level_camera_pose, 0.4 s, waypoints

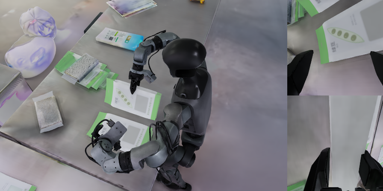R -44 790 601, -17 84 -51, -34 -53 -77, 34. L -135 787 379, 2 70 71, 71 49 -51, 81. Camera 950, 0 81 59, 100 0 0
R489697400483584449466447423034 L466697345502570571571549449081

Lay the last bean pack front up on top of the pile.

R479694371473561425479421443000 L466697345502570571571549449082
